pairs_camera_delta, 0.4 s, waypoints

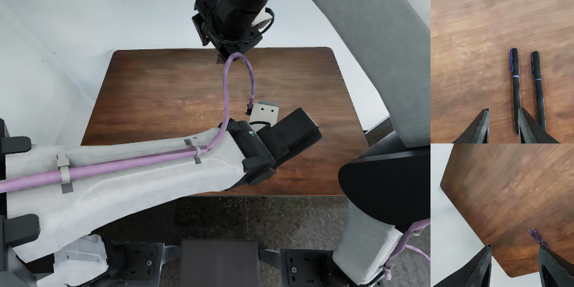R -2 -184 384, -29 7 95, 63 77 14, 39. L 95 -9 487, 15 -22 96, 97 20 -11, 24. Camera 555, -3 -44 -90

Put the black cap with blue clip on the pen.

done
